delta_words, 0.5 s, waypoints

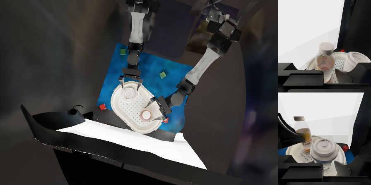R -52 1437 171, -14 25 -96, -99 0 15, 73. L 56 1397 43, -83 27 -49, -52 -2 86, 74. Camera 1505, 0 99 11, 100 0 0

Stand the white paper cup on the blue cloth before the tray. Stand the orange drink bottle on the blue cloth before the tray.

R left 4 down 30 near 18 tipaway 2 cw 1 tipright 1 L left 26 down 46 near 2 tipaway 2 cw 7 tipright 1
